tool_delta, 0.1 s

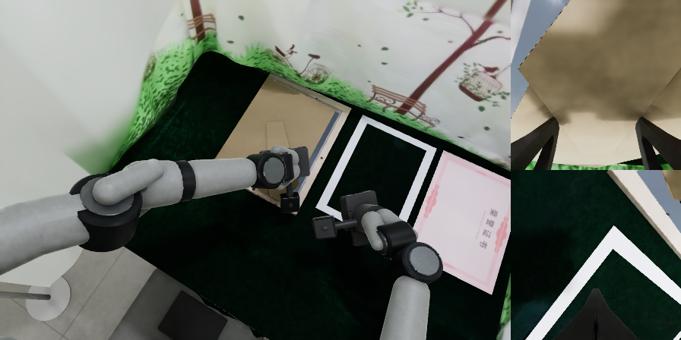R 204 808 198, -18 93 31, -19 -34 92, 0. L 64 841 338, -6 91 41, -99 -1 -11, 63. Camera 871, 0 94 35, 100 0 0

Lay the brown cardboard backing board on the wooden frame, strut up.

R500500500 L500500500500501499460
